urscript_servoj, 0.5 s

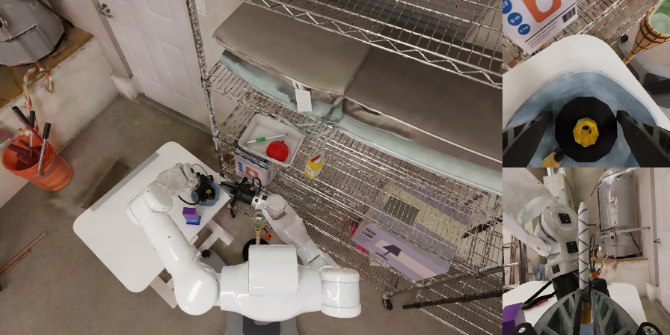R joints -72 -82 53 -85 23 3 31, 448 191 159, 38 92 10, 93 -37 -10, 9. L joints 163 53 -112 -74 -76 0 -37, 479 262 3, 11 -34 -93, -96 -29 -1, 74. Camera -100 42 1297, 49 1 -87, 1 -100 -1
servoj([-1.2627, -1.4387, 0.9210, -1.4893, 0.3941, 0.0537, 0.5485]) # right
rq_move(230) # right
servoj([2.8435, 0.9274, -1.9510, -1.2973, -1.3181, 0.0048, -0.6406]) # left
rq_move(40) # left

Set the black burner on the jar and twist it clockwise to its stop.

rq_move(255) # right
servoj([2.8472, 0.9300, -1.9471, -1.2913, -1.3185, -0.0017, -0.6416]) # left
rq_move(199) # left
